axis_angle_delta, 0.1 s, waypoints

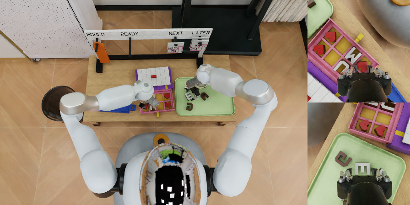R 490 -190 241, -8 16 -98, 90 43 0, 61. L 420 91 252, 2 0 -100, -76 65 -1, 33. Camera 32 32 1584, 29 1 -96, 0 -100 -1

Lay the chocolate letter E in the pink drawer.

right position: 0.0 0.0 -0.2; rotation: 0.60 -0.78 0.18 0.1; gripper: 3.7
left position: 0.0 0.0 -0.6; rotation: 0.38 0.81 -0.45 0.3; gripper: 2.2
